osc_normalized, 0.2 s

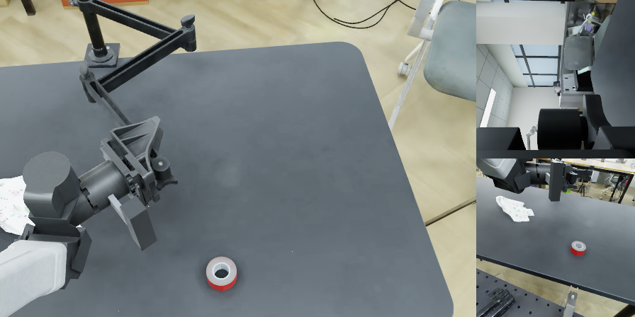R 524 -138 215, 63 -78 0, -2 -1 -100, 23. Camera 55 -266 804, 57 0 -82, -1 -100 0

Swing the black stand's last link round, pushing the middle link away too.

[-0.001, 0.002, 0.014, -0.003, -0.011, -0.003, 1.00]
